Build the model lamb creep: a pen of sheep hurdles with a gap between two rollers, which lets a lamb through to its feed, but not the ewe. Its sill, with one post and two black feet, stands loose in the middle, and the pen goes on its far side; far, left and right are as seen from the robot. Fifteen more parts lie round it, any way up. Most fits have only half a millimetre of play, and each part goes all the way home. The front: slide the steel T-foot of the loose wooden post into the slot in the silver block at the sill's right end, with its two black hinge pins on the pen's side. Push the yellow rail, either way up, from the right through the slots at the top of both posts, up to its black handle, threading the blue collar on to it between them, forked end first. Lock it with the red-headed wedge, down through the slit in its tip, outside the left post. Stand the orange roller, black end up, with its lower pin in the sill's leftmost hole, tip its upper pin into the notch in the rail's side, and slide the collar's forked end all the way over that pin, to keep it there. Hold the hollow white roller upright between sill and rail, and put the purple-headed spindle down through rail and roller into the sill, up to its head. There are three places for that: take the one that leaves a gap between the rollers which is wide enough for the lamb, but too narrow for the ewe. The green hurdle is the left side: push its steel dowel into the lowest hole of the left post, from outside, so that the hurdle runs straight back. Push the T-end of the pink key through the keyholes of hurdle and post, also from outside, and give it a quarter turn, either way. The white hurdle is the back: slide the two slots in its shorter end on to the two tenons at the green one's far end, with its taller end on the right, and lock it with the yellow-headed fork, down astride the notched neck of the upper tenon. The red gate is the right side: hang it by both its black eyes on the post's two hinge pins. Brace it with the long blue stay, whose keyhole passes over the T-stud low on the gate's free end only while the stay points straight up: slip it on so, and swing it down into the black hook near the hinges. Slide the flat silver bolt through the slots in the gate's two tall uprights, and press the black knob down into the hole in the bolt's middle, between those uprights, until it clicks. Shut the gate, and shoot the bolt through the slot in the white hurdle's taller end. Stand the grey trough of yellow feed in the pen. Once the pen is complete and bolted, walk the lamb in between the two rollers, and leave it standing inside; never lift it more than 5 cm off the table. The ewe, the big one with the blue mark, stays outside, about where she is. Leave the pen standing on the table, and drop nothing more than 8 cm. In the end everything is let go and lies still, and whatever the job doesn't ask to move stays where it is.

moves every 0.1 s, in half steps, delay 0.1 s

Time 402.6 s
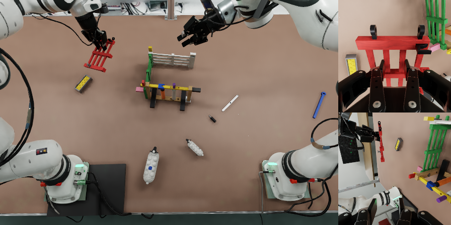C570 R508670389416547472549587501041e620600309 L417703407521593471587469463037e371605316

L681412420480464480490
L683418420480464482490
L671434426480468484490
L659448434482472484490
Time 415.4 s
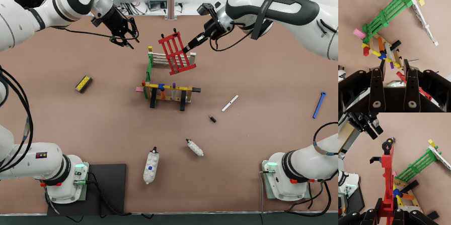C570 R514681386430569484539557572022e620597301 L458687399551584482562479575036e378598305

R544552508572440475490 L472522500476428510500
R544550510570438473490 L472522500476428510500
R544550510568436473490 L474520500478434506500
R544550512566434471490 L474518500480440506500
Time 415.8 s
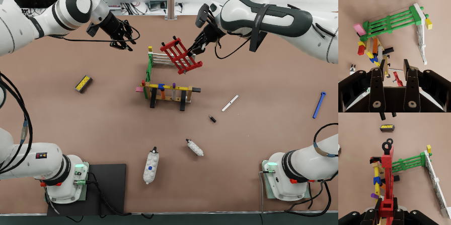C570 R519687388442581491518524595022e620596299 L454692401551585489533492594036e378597302

R544550510562432469490 L482508496486458504500
R544550510560430469490 L490498494492474502500
R534536506542448476490 L496488494496486500500
R524522502526468486490 L500484494498490500500
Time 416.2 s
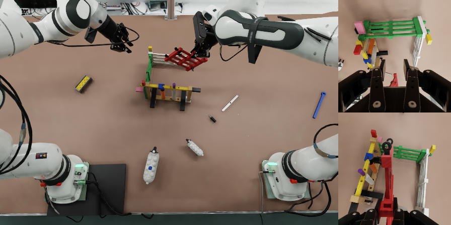C570 R524694390455590499488495599022e619596299 L451696401551586493516499599036e378596300

R516512502516484492490 L500484494498492500500
R514508502512490494490 L500486494498492500500
R514506502510492494490 L500488494
R514508500508494494490 L500492494
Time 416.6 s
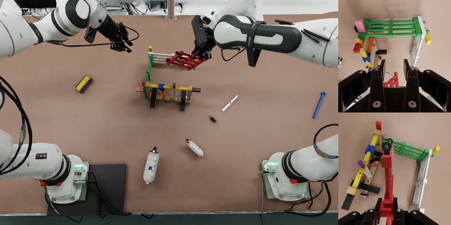C570 R525695390458591501479490597022e619596299 L452694401551586494513500599036e378596299

R510506498506496496490 L500496496
R506504498
R504502498
hold
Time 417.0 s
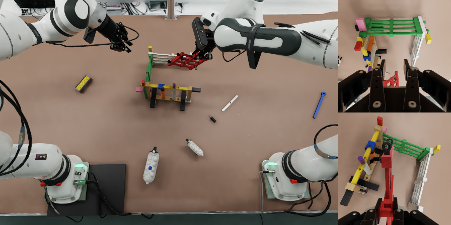C570 R526696390460591502477487597022e619596298 L451693400551586494511500599036e379595298

hold
hold
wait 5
R510512506514480490490
R518526510526458480490
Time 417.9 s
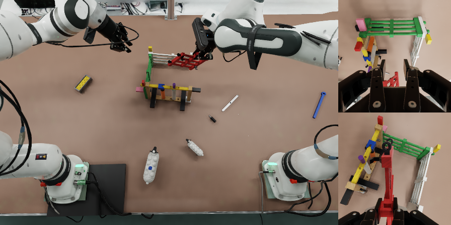C570 R527696390460592503476486596022e619596297 L451693400551586494511500599036e379595298

R526538512534440470490
R526546512536432466490
R524548514532432466490
R522548516530434466490
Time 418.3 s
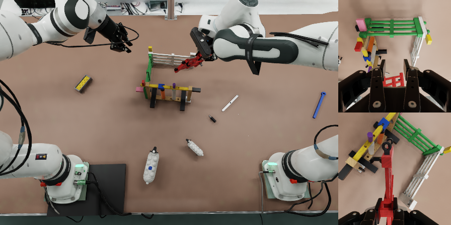C570 R531700392473596510447477582022e619596297 L451694400551586494511500599036e379595298

R522548518524434466490
R522548518522436466490
R522548518518436464490
R522548518516436464490
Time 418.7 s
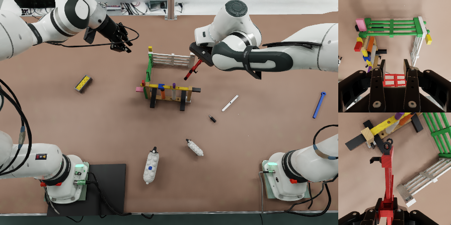C570 R536706394487598517419480555022e618597299 L451694400551586494511500599036e379596298

R522552516514438462490
R520556516510438460490
R502566506506448464490
R484574500502458470490
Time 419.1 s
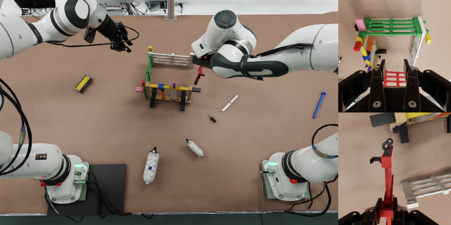C570 R540712396500597525403493525022e616598302 L452694401551586494511500599036e379596298

R468568496500474480490
R460558496498484488490
R462542502498494494490
R466532508
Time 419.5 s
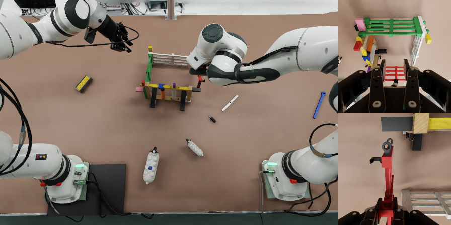C570 R537721393505596526401503510022e612601306 L452694401551586494511500599036e379596298

R470524510
R470522510
R470520510
R468518510
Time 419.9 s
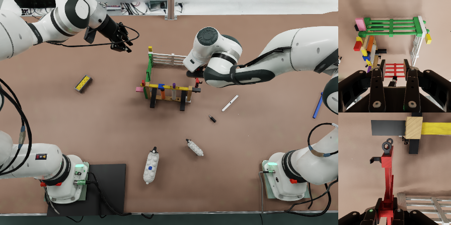C570 R533724392505596526400503508022e610603308 L452694401551586494511500599036e379596298

R470516510
R470516510
R472516510500506498490
R474516510500506498490
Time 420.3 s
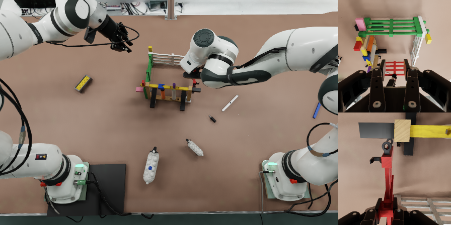C570 R530725392505596526400503507022e608604309 L452694400551586494511500599036e379596298

R480514510500506496490
R486512512500506496490
R492510512500506496490
R496508512500506496490
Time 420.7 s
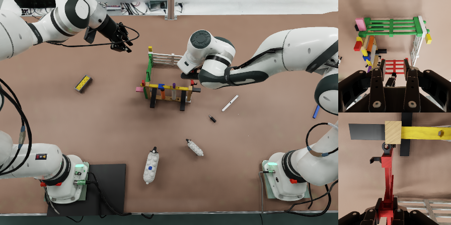C570 R527726392504596527400503507022e607605310 L452694400551586494512500599036e379596298

R496508510498508498490
R496508510498508498490
R494508508498506498490
R494508506
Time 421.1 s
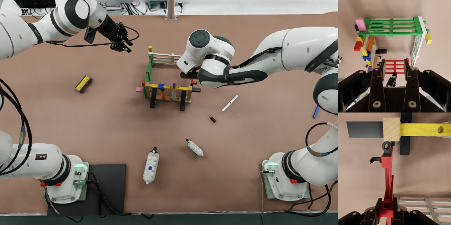C570 R528726393506596526400503509022e607606311 L452694400551586494512500599036e379596298

R496504502
hold
hold
R502496498
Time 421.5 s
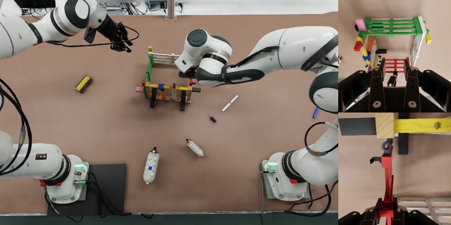C570 R527728394507596525401504510022e606607313 L452694401551586494512500599036e379596298

R502496498
R502496496
R502496496
R502496496
R502496496
R502496498
R500500498
R498502498
R498504498
R498504498
R498506500
R498506500
R500508500
R500508500
R500510500
R500510500
R498512500
R500512500
R498514500
R498514500
R498516500
R498516500
R498516500
R498516500
R498516500
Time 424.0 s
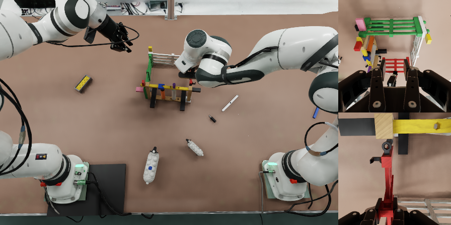C570 R526728393507596526401504510022e605608313 L452694400551586494512500599036e379596298

R498516500
R498512502
R496506502
R496502504
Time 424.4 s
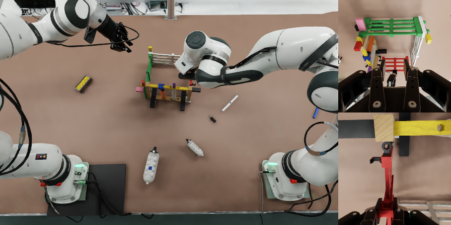C570 R527730393508597525401505510022e605608313 L452694400551586494512500599036e379596298

R496498504
R496498506
R496498504
R498500504
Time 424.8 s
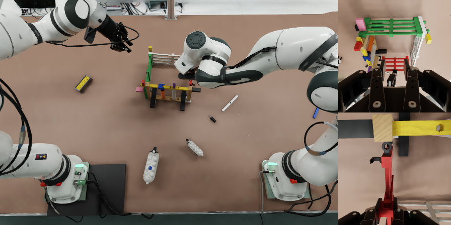C570 R526730393507597525401504510022e605608313 L452694400551586494512500599036e379596298

hold
hold
hold
hold
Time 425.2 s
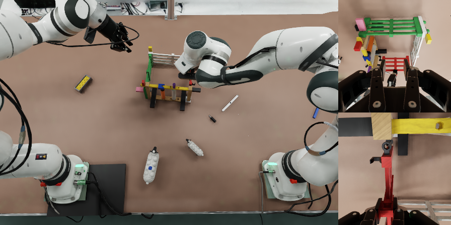C570 R526730393507596526401504510022e605608314 L452694400551586494512500599036e379596298

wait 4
R500502500
hold
hold
R500502500
hold
R500504500
hold
hold
R500504500
hold
R500504500
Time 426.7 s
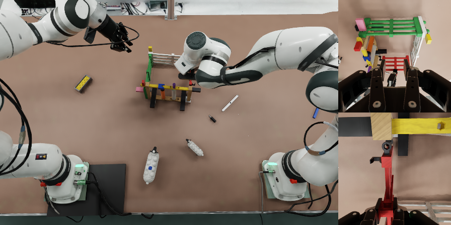C570 R526731393507596526401504510022e605609314 L452694400551586494512500599036e379596298

R500504500
R500506500
R500508500
R500508500
R500508500
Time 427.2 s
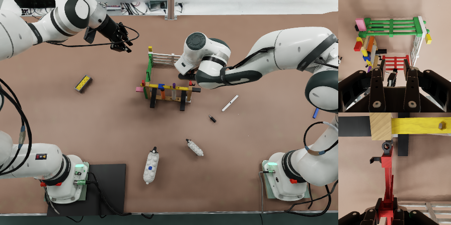C570 R526732393507596526401504510022e604609314 L452694400551586494512500599036e379596298

R502508500
R502508500
R502506500
hold
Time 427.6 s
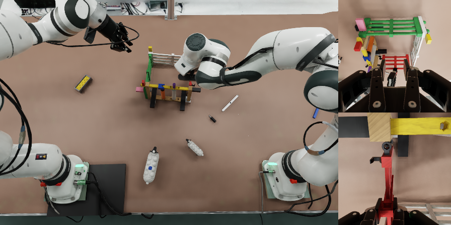C570 R526733393507596525401504510022e604609315 L452694400551586494512500599036e379596298

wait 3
R500504500
R500508500
R500510500
R500510502
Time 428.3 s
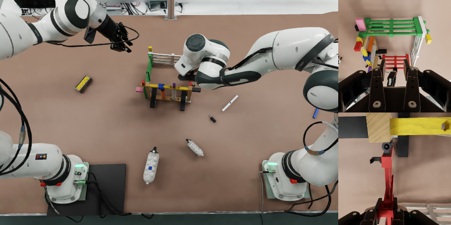C570 R526734393507596526401504510022e604610315 L452694400551586494512500599036e379596298

R500510502
R500506500
R500504500
R500504500
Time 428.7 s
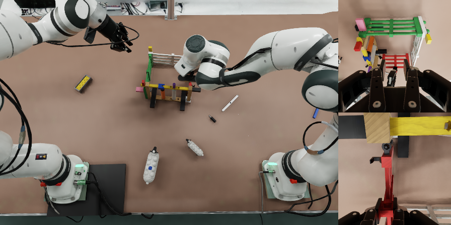C570 R526735393507596525401504510022e604610315 L452694400551586494512500599036e379596298

hold
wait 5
R500500500500498502516
R500500500500498502516
R500500500500498502516
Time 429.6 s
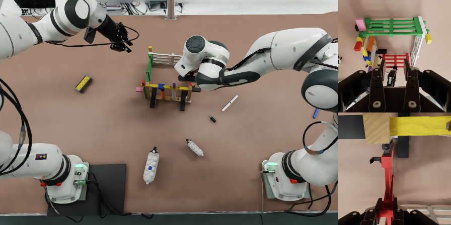C570 R526735393506596526401504510025e603610316 L452694400551586494512500599036e379596298

R502500500500498500511
R506502496
R506502496
R506502496
R504500496
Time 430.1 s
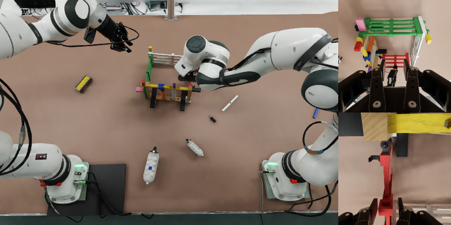C570 R526736394506596526401503510038e603610316 L452694400551586494512500599036e379596298

R504498498
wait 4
R502486496 L516500498
R500476494 L534500496
R502462490500502500500 L568508493
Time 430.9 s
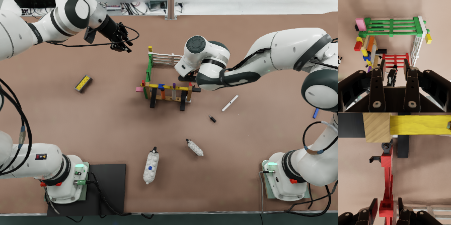C570 R526736394506596526400503509038e604610315 L452694400551586494512500599036e379596298

R502450486 L598516493
R520442486496512502500 L636542493
R536438486492520506500 L664566496
R570452497486538512500 L682590498500500496500
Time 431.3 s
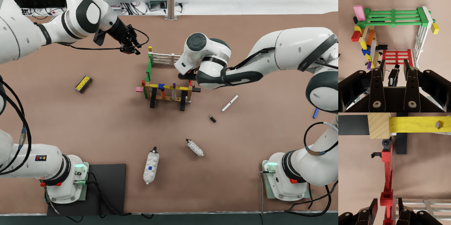C570 R526730394505596527401503511038e605608313 L465694397550586495512500599036e381597300

R596466509484552518500 L692606502
R618484517484564522500 L692612504
R626496523484572526500 L690614506
R630504525486580530500 L674602508
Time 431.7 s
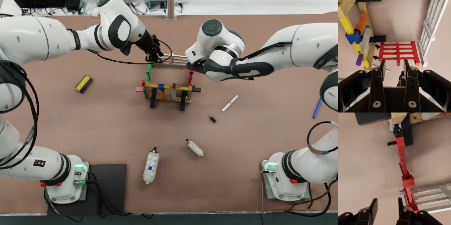C570 R540725397504598519406497534038e612604310 L491707393550586495512499599036e389604311

R632508527488584530500 L656592511
R636508527490586530500 L626580515
R636506525492588530500 L604572515
R636502521496590530500 L576564515
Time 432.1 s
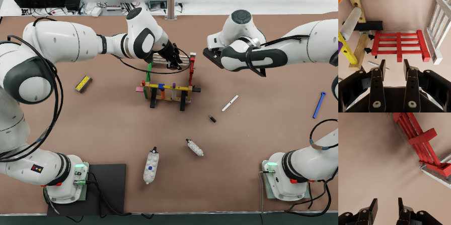C570 R561727403497599513427489568038e619601309 L512718391551586493512500599036e399614321

R638500519496590530500 L556560515
R642500513498592528500 L536546514
R644498511498592528500 L522534512
R648498507500592526500 L514526510
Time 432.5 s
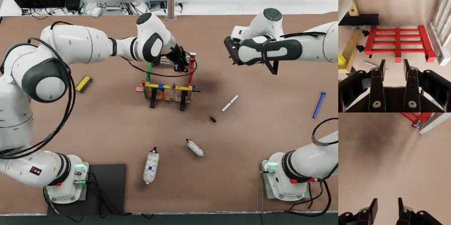C570 R584729408489598513465484592038e625599307 L520724392552585493512500599036e404620324

R650498503500592526500 L512522508
R652498495502592524500 L510520506
R654498489502592524500 L510522506
R656498481504592522500 L510520506
